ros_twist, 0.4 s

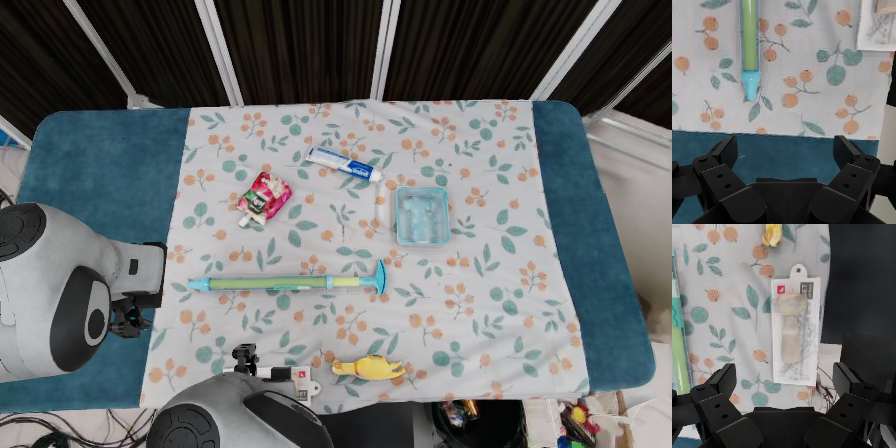R 224 119 141, 14 0 -99, -99 -6 -14, 85. L 367 311 163, 0 0 -100, -100 -7 0, 84. Camera 232 -9 867, 37 -1 -93, 2 -100 2

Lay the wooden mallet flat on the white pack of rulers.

finished: true
